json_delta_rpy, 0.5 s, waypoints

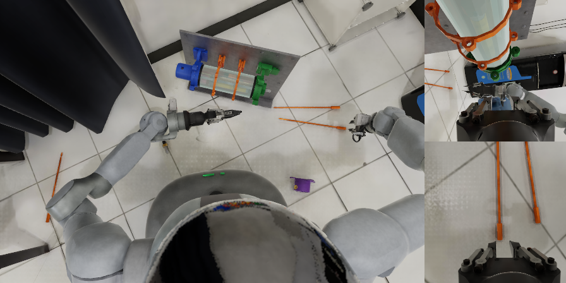R 376 -601 90, 19 -5 -98, 96 -21 19, 23. L 395 -85 328, 11 -99 -6, -10 -7 99, 31. Camera 123 19 1268, 18 -1 -98, -6 -100 0

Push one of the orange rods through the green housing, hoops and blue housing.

{"right": {"position": {"x": -0.8, "y": 2.0, "z": -1.2}, "rotation": {"roll": 0.1, "pitch": 0.2, "yaw": 0.2}, "grip": 0.23}, "left": {"position": {"x": 47.0, "y": 20.5, "z": -14.5}, "rotation": {"roll": 1.0, "pitch": 5.8, "yaw": 7.4}, "grip": 0.31}}
